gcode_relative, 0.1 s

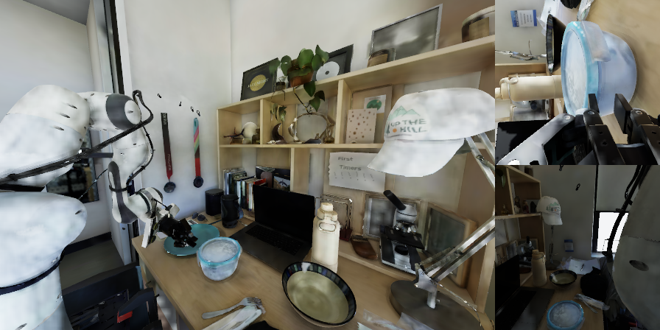R 388 129 82, 42 -86 -29, -16 24 -96, 23. Camera 165 -481 483, 65 75 -13, 76 -65 0

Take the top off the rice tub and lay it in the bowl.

G91 G1 X0.4 Y-1.4 Z0.2 A0.1 B-0.1 C-0.2 S23.5
